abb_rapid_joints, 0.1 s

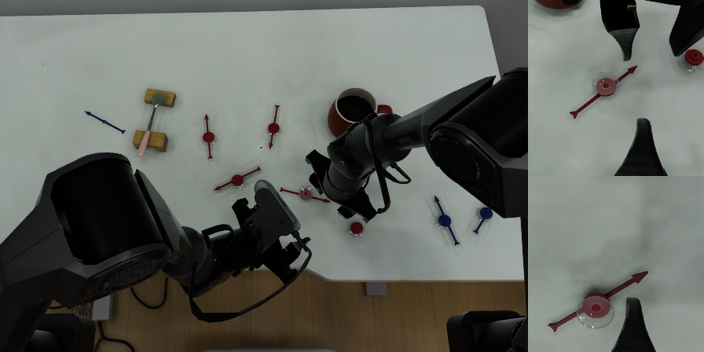R joints 34 130 -54 -1 21 87, 255 -120 53, 0 1 -100, -76 -64 -1, 44. L joints -62 131 -37 -8 -45 1, 192 -40 95, 39 -63 -67, -84 -55 3, 52. Camera -1 5 855, 35 0 -94, -2 -100 -1
T_ROB_R: MoveAbsJ [33.5,130.3,-54.2,-1.5,20.6,86.6], vmax, fine, tool0;
T_ROB_R: g_MoveTo 44.3;
T_ROB_L: MoveAbsJ [-62.5,131.2,-36.6,-7.6,-45.0,0.9], vmax, fine, tool0;
T_ROB_L: g_MoveTo 51.7;

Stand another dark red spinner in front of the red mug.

T_ROB_R: MoveAbsJ [39.0,129.0,-56.5,-12.9,24.8,91.9], vmax, fine, tool0;
T_ROB_R: g_MoveTo 52.0;
T_ROB_L: MoveAbsJ [-65.0,136.3,-34.7,-13.3,-54.9,-0.4], vmax, fine, tool0;
T_ROB_L: g_MoveTo 52.3;
